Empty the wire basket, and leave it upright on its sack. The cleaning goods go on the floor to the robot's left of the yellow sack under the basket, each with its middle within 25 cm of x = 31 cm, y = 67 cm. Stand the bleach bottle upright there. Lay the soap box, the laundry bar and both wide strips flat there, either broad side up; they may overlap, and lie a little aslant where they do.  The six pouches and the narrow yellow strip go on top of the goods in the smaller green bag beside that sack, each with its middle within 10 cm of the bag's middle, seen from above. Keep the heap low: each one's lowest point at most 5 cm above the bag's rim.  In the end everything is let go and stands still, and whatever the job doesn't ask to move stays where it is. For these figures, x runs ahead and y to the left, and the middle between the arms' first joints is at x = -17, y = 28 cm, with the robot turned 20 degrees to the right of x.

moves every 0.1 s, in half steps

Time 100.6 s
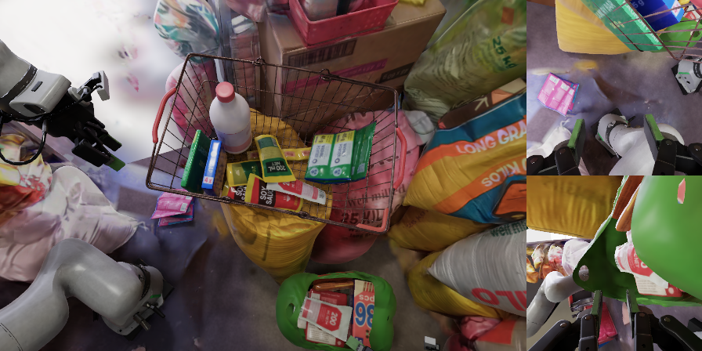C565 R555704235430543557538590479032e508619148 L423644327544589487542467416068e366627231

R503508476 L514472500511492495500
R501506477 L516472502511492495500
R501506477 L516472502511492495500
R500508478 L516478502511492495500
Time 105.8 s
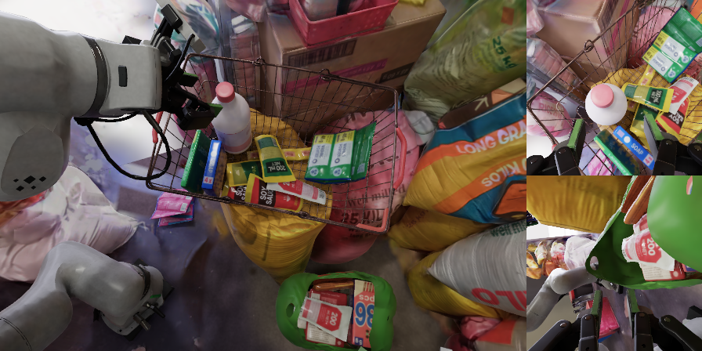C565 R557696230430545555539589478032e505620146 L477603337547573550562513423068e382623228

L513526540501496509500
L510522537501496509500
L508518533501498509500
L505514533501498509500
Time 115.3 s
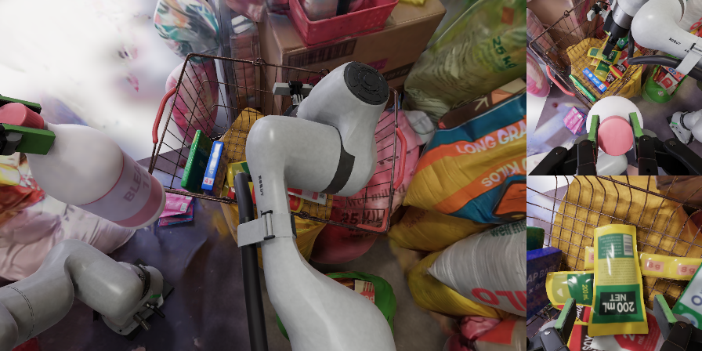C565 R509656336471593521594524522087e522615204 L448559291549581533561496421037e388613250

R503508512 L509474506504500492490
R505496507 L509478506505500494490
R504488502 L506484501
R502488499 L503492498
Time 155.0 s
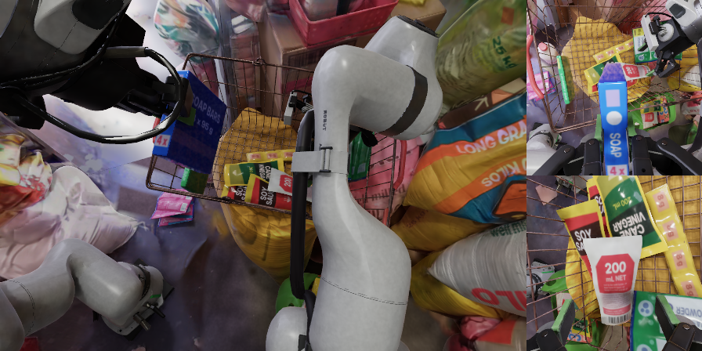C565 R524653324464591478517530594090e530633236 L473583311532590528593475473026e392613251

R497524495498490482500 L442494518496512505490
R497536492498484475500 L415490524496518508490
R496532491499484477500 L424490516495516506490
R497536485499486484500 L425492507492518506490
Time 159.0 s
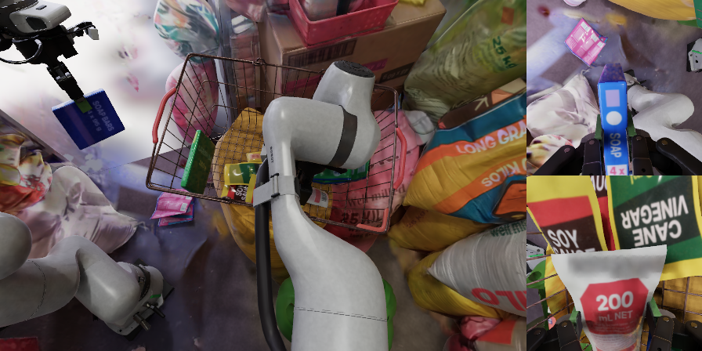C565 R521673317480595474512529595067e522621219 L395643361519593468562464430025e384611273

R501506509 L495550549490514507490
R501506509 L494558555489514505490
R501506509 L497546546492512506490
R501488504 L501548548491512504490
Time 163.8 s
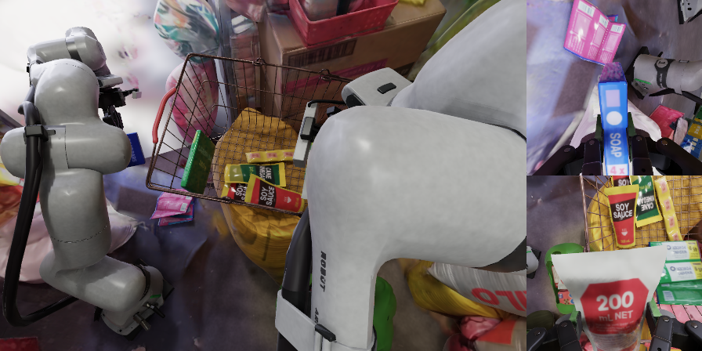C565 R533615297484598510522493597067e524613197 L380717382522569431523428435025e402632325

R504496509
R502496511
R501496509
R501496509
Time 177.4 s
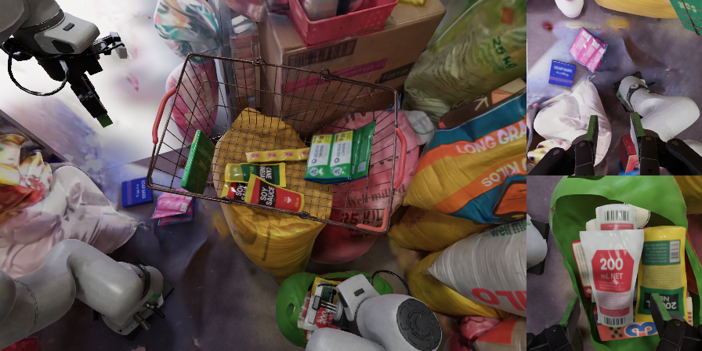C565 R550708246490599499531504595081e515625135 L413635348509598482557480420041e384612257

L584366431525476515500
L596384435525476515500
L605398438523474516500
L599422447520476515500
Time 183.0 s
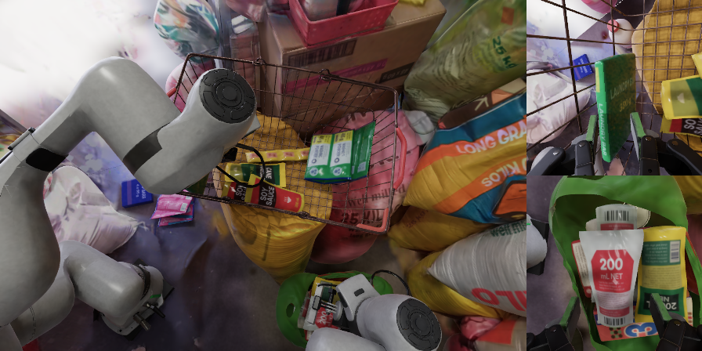C565 R550708247490599499530504595081e515625135 L464648332469591528593535489041e394615243

L503528505
L501524502
L500522500
L498522501
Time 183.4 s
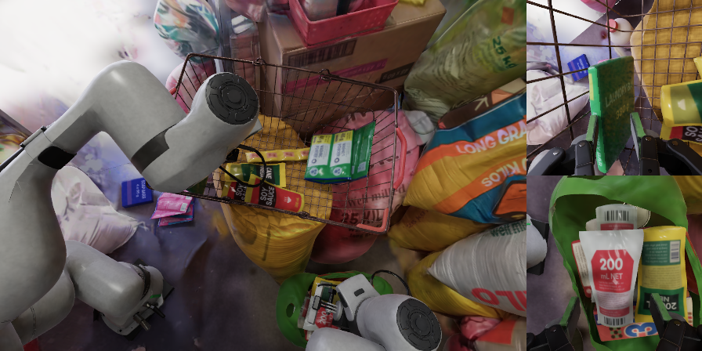C565 R550708247490599499530504595081e515625135 L464652333469591527593535489041e394615244

L499516498
L498512497
L505506494
L513502491
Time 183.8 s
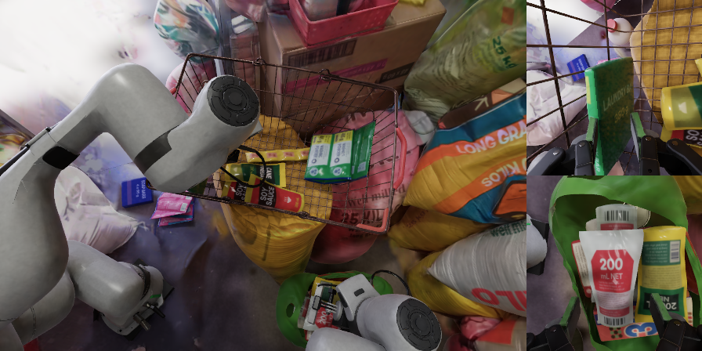C565 R550708247490599499530504595081e515625135 L464653334468591527593536489041e394615244

L522502490
L531504489
L537504487
L541504486
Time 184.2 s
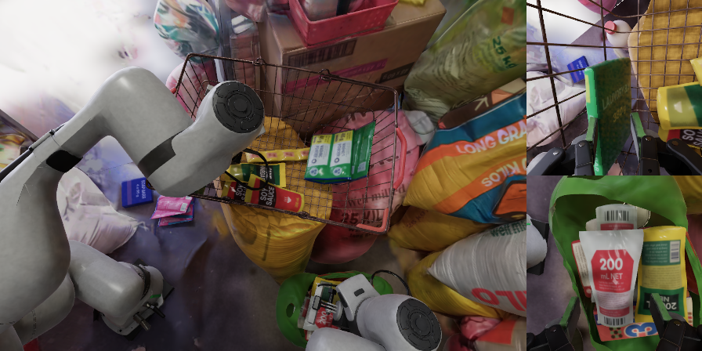C565 R550708247490599499530504595081e515625135 L466653333468590529593536490041e394615244

L537504490
L529504493
L518482490496496501490
L509460489497496502490
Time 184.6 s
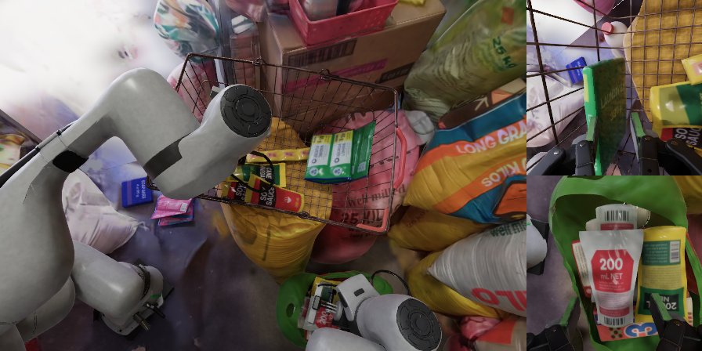C565 R550708247490599499530504595081e515625135 L468652332468590529593536490035e395614244

L478436489497496507491
L448422492499494513500
L452436494498496511500
L469458494497498507500
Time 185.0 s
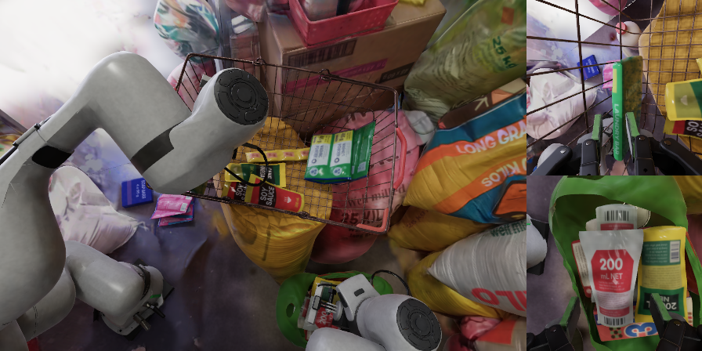C565 R550708247490599499530504595081e515625135 L463644332464589529592540492030e396614245

L486478493
L492488491
L492490491
L492490491
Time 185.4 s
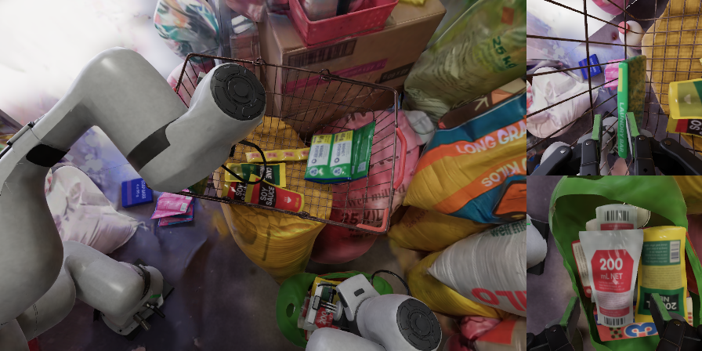C565 R550708247490599499530504595081e515625135 L462643332464589529591540492030e396614245

L494490492
L497492495
L501496497
hold
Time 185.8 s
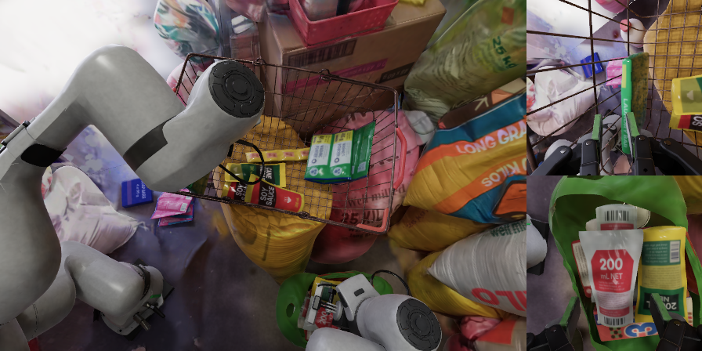C565 R550708247490599499530504595081e515625135 L461642331463589528591541492030e396614245

hold
hold
hold
hold
hold
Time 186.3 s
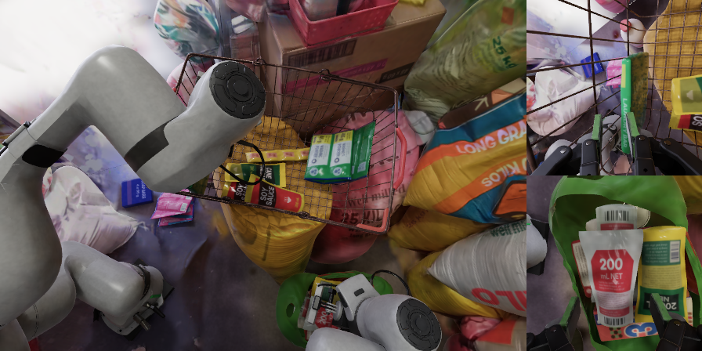C565 R550708247490599499530504595081e515625135 L462642331463588528591541492030e396614245

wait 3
L499514503
L496526505
L493540507
L492550510
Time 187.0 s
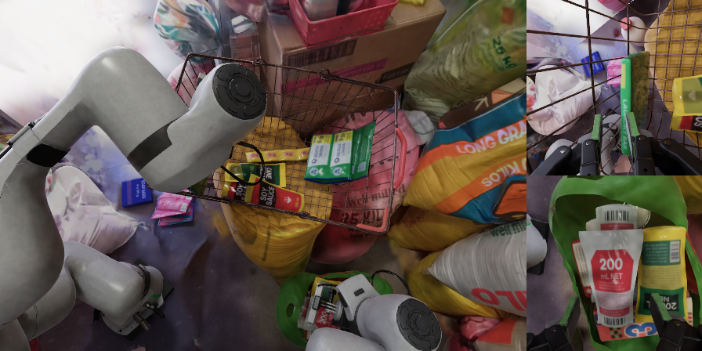C565 R550708247490599499530504595081e515625135 L461644331462588527590542492030e396614245

L494542509
L495530506
L498526504
L501528504504500495500
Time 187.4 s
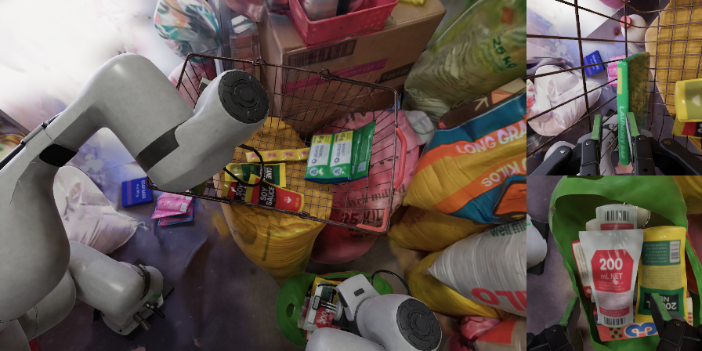C565 R550708247490599499530504595081e515625135 L461647332461588526590543491031e396614245

L501532504504500495500
L502536503504500495500
L502538503504500495500
L504540502504498495500
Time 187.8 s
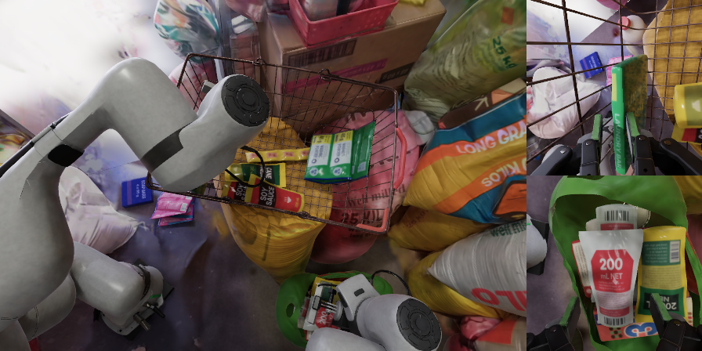C565 R550708247490599499530504595081e515625135 L461651334461588527590543490030e396614245

R495470503504500502507 L506536498504498492500
R491442508507500503507 L508534497502498489500
R486414512509498503507 L511532495503498486500
R485420506509498503500 L509526492500498486500
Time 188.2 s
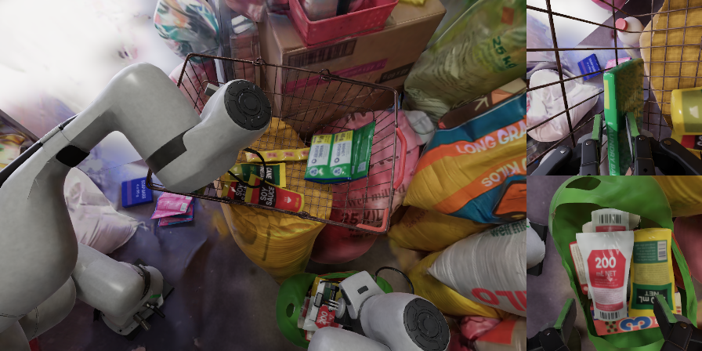C565 R550702249489599502531501595088e515625135 L462653335462588527590543490030e396614245

R481414504509496503500 L515520487499498477500
R475410502512494504500 L523516484496500469500
R471402503515494504500 L528512484494500463500
R473418499512494504500 L519510482495500467500
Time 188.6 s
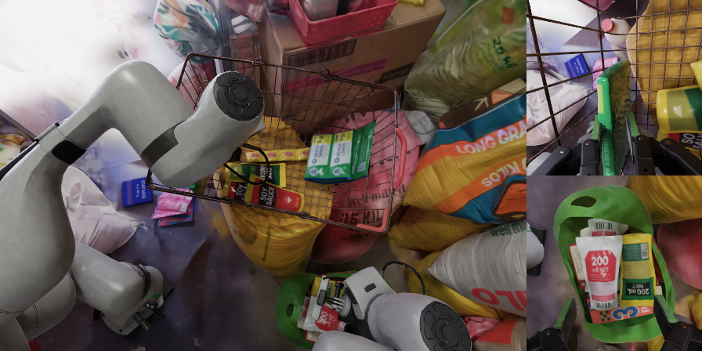C565 R549690252489599508530496595088e515626134 L466654335470592525593534488031e396614245

R471416500514492503500 L509510482498500475500
R471414503514492503500 L504510481500500483500
R468406507517492503500 L502512482501502487500
R473422504514494503500 L502512482501502487500
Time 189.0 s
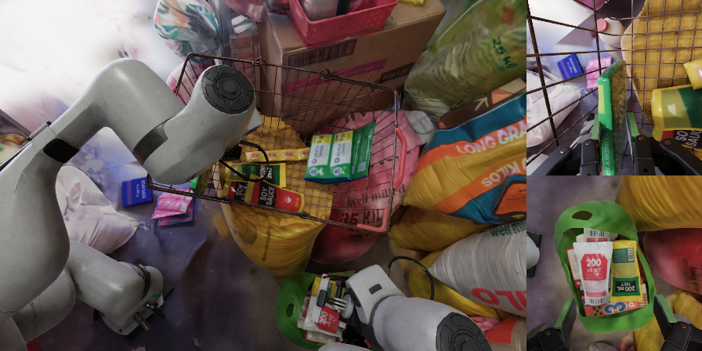C565 R546678254489598515528489595088e515627132 L467654335474593524595530488031e394614245

R475420505515494504500 L502512482499502488470
R476416507517494503500 L499512484500500490470
R473408511519494504500 L494510487501500494472
R476424504515494504500 L494510492501500497484
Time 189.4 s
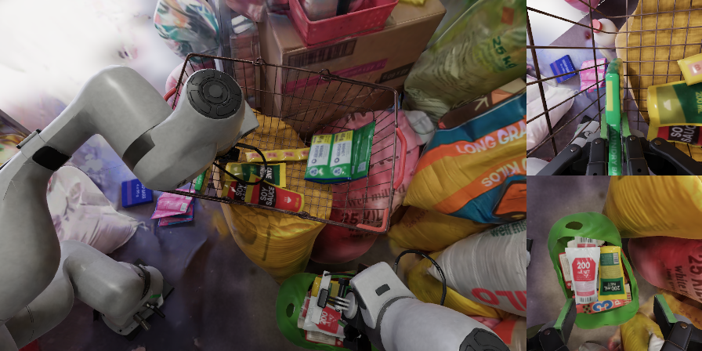C565 R545666258488597523527481594088e516628131 L467654333479594526596525488015e392615242

R478422507517494503500 L497510492498500501485
R481420511517496503500 L498510494497500502485
R481410518519496504500 L498512494
R483426514517496503500 L498512494
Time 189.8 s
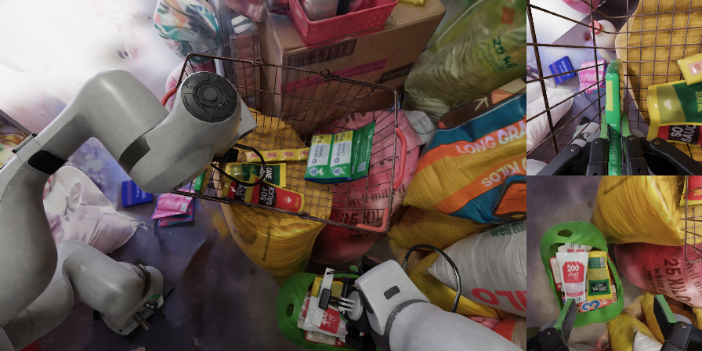C565 R543655261488594531526472593088e516628131 L467654333480594526596524488015e391616241

R486408529524498503500 L508482502
R490390546531500506500 L516452509
R497372567536502507500 L522406514496500501490
R505362579537504509500 L529362521498502497490
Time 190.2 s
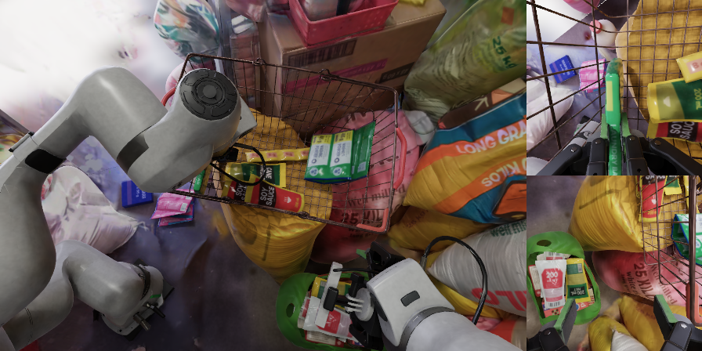C565 R542639268487588547526457587088e518628132 L467651332480594526596524488015e391616242

R511366594537506511500 L529322524500504490490
R511410573522506511500 L525354529502504492490
R512416581521506513500 L516350530502504489490
R506420598517508515500 L504346524502506484490
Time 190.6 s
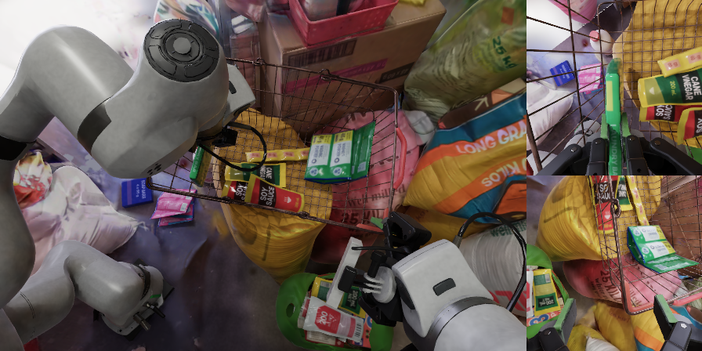C565 R544623279487579560528445579088e519624137 L469632332487595529597518486015e393614245

R502410620520508515500 L495328518504508478490
R498434593512506514500 L495360518502506482490
R486458587502504511500 L490374517503506483490
R476476582494502509500 L488390515502506484490
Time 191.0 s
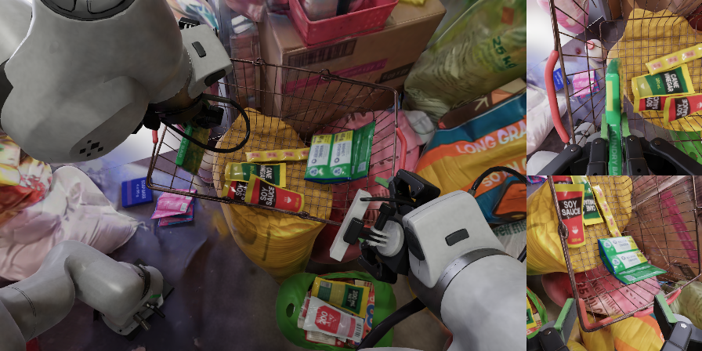C565 R543614293485574565532441574088e522619146 L468614330498595531598508482015e393614247

R465480584492500510500 L486388515503508483490
R468484570491500508500 L487404516503506486490
R459496567486498507500 L480400516502506484490
R448510562479496505500 L476398514502506482490
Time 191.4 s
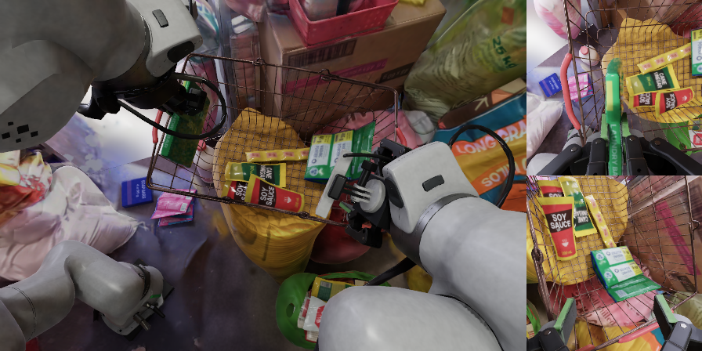C565 R538614303483577562531444577088e523615157 L465603329507594532598500478015e392614247

R438518562475494502500 L470390513501508480490
R447514550478496503500 L472404516502506484490
R446520549477496501500 L463408520500508486490
R444526545473494499500 L458412526499510484490
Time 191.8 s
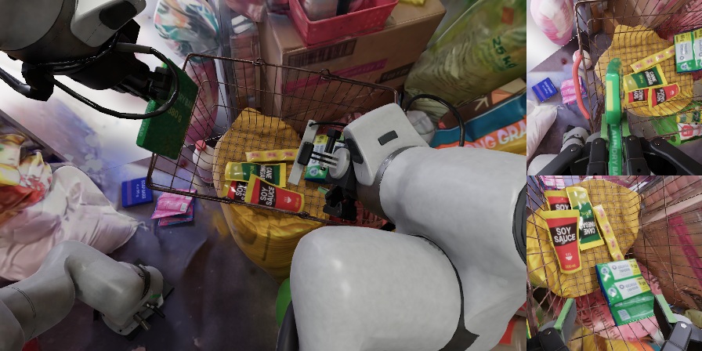C565 R530618312481583553527453584088e523612168 L459592327518593532596491474015e391613248

R437532546470492499500 L448410530495512482490
R448524538474496498500 L458424534496510483490
R447528539473496496500 L451448545490510490490
R445532537471496496500 L448470555486512493490
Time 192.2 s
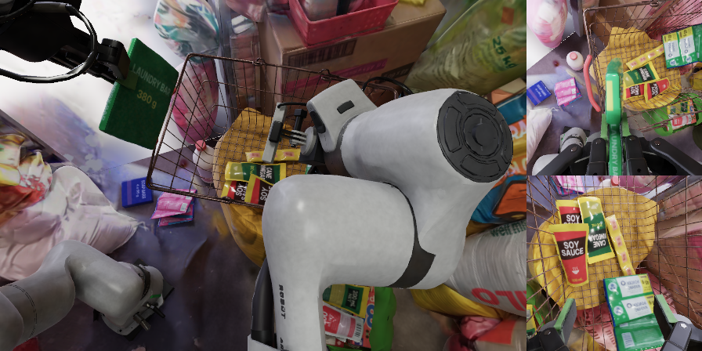C565 R520624318479589541521464591088e523611181 L450584328528592528593481468015e389613252

R438538537467494494500 L439484563482514495490
R452528533474496494500 L452486561486512497490
R452532535474496494500 L455500562486510500490
R450536534473496492500 L457514561483510504490
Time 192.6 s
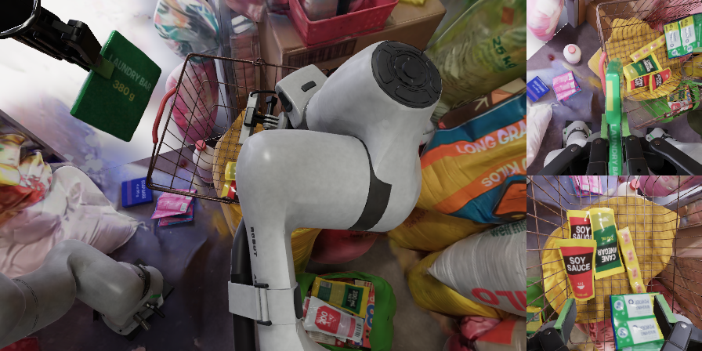C565 R511630323478594527515476596088e521612194 L440585334532593517590476464015e388612257

R444540531469494490500 L452526561482510505490
R452530525474496491500 L462522558485508506490
R451534528474496491500 L462528558485506506490
R450540529473496489500 L462536555484506508490
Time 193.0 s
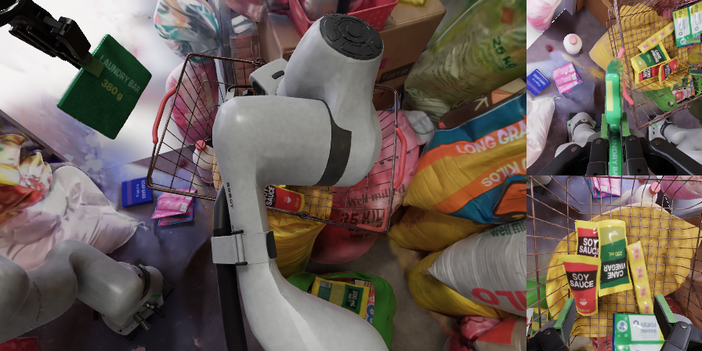C565 R503637327478597513508489599088e519616208 L432591340532594507588473461015e388611262

R444546528470494489500 L456546556480508509490
R453536527476496490500 L466540550484506508490
R453542527478498489500 L466546550481506508490
R452548525479498487500 L465554548481506508490
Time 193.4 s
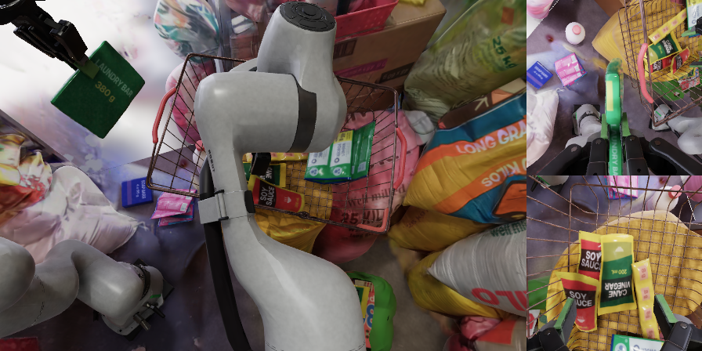C565 R495645330480598499502501600088e517623222 L425599345531595497587471459015e388611266

R449552520479496487500 L460560544480508509490
R455544516482498488500 L465552541482506510490
R466538511488500489500 L469548536482504510490
R480532506492504488500 L473540531485504510490
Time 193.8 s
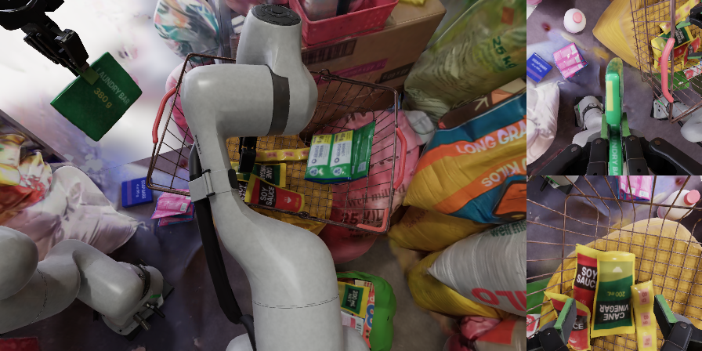C565 R489654334482598490498510600088e514630232 L420607349529595487585468458015e388611269

R488524496495504489500 L473536528487502509490
R492518488496504491500 L475530527490502510490
R494512487498504489500 L478526525490500510490
R494514487498506489500 L479520522492500510490
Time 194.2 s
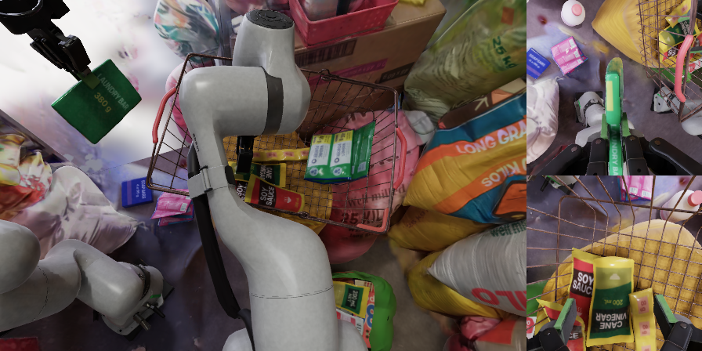C565 R487657334482598488497511599088e513631234 L417612351529594482584466458015e388611270

R494514487499506491500 L480516521492500510490
R494516487499506491500 L480514521493500512490
R495514486499506491500 L480514521493500512490
R496512483499504491500 L480514523493498512490
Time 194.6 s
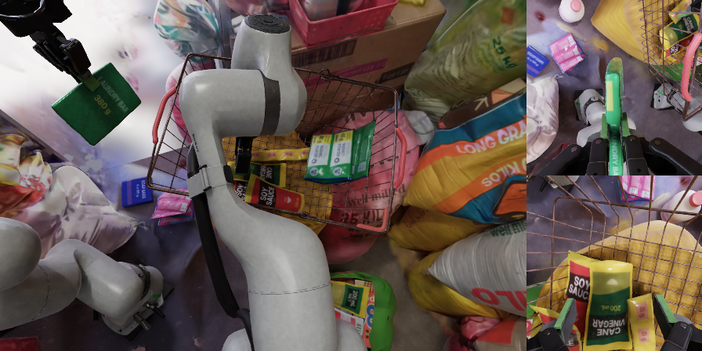C565 R486659335482598488497512599088e513631234 L416615352529593479583465457015e388611271

R496506481500504490500 L481512522493498512490
R496502481500504490500 L483508521496498512490
R498498479500504490500 L485502517498498511490
R501496480500504490500 L487500516498498511490
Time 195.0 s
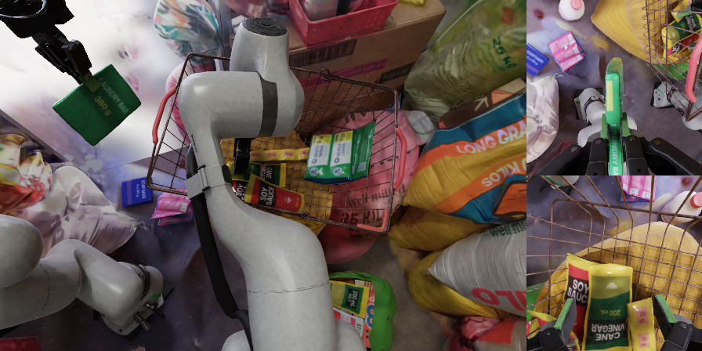C565 R485661335482597487497512599088e513631233 L415616352529593478583464457015e388611272

R504496481500506490500 L488498515498496511490
R504496481500506490500 L488498515498496511490
R502496482499504491500 L488496515500498510490
R502500484498504494500 L490492514502498511490
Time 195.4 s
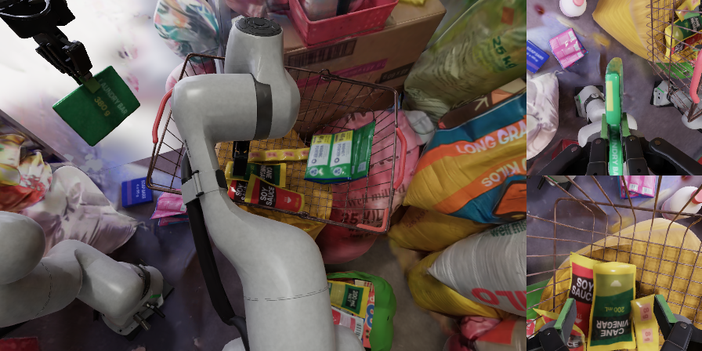C565 R485659333485598488499512599088e512629231 L414617353527593476584465459015e389611273

R502506492 L495488511503498508490
R504508499 L499486506503500505490
R505508504 L498488501
R503504505 L497492499
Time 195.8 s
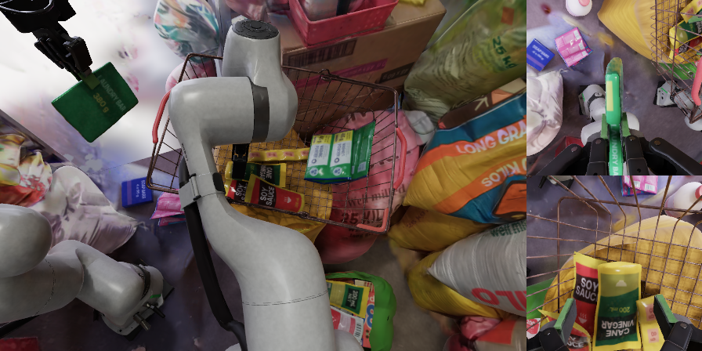C565 R486660332486598488500513599088e512628230 L414616355524594477585468459015e391611276

R502500506
R499498506
R496498505
R496498505 L502504499
R496498505 L502504499
R498498504 L502504499
R498498504 L502504499
R498500504 L502504499
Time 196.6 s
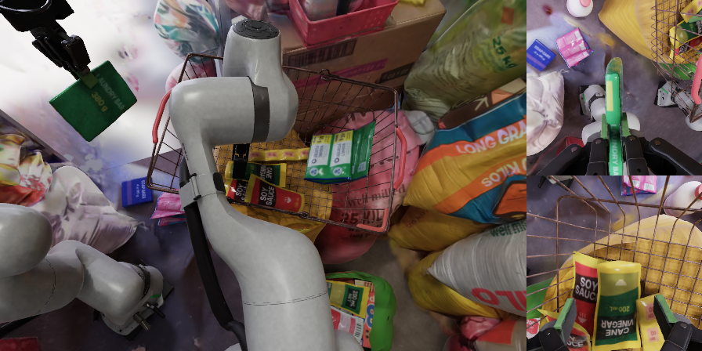C565 R486660332486598488501512599088e512628230 L413615355524594477585468459015e391611276

R498500504 L502504499
R498502504
R499502503
hold
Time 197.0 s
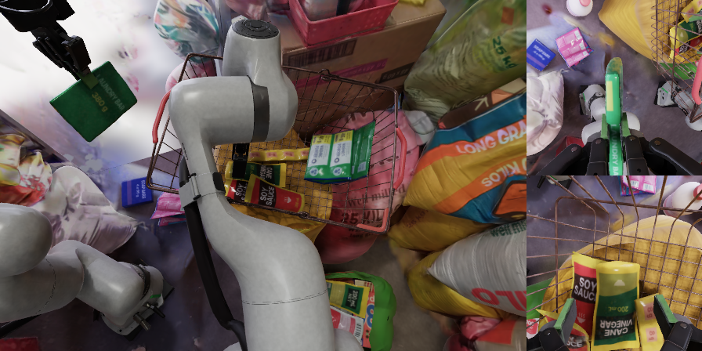C565 R486660333486598488501512599088e512629230 L413616355524594477585468459015e391611276

hold
hold
hold
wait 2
R497510499499506503500 L495528503497504495490
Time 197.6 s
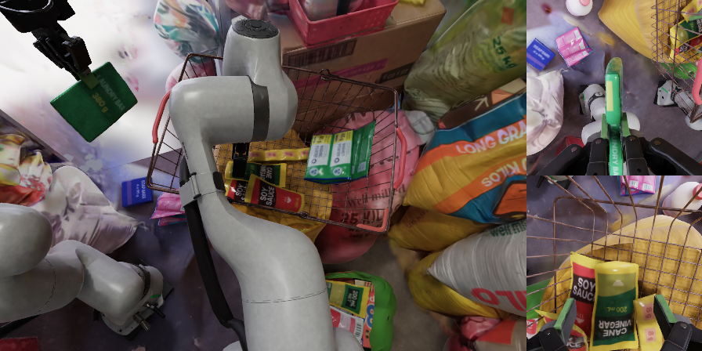C565 R486660333486598488501512599088e512629230 L413616355524594476585468459015e391611276

R496522501499512503500 L491556508490510492490
R492534503499518506500 L486582515485512488490
R491534501499518506500 L485572513487510487490
R491530494498512504500 L484574516487508487490
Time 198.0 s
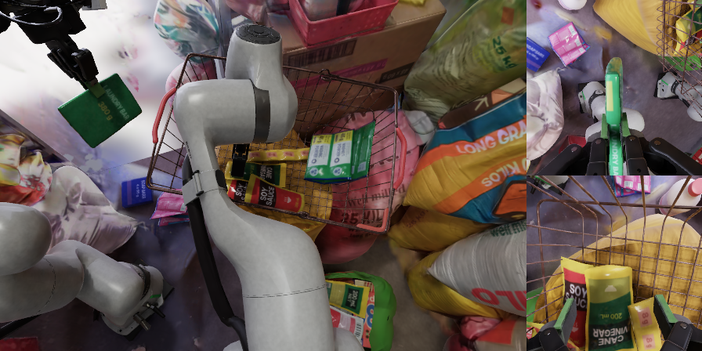C565 R486664335485598489506512599088e512629230 L412626356525591469581462456015e390611276

R493524486499508503500 L485574517487508485490
R490520482499506503500 L486582522486510483490
R492514481501506502500 L492566520487508485490
R493512478 L492568524487506485490
